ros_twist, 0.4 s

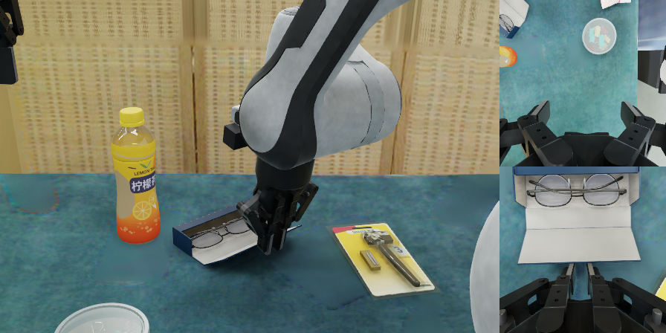R 543 -15 44, 14 13 -98, 71 -71 1, 15. L 335 252 311, 1 0 -100, -100 2 -1, 85. Camera -167 -60 459, 91 10 -39, 11 -99 0

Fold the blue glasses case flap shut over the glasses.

right_twist: {linear: {x: 0.058, y: 0.058, z: 0.019}, angular: {x: -0.09, y: 0.10, z: 0.00}}
right_gripper: {position: 0.015}
left_twist: {linear: {x: 0.000, y: 0.000, z: 0.000}, angular: {x: 0.00, y: 0.00, z: 0.00}}
left_gripper: {position: 0.085}
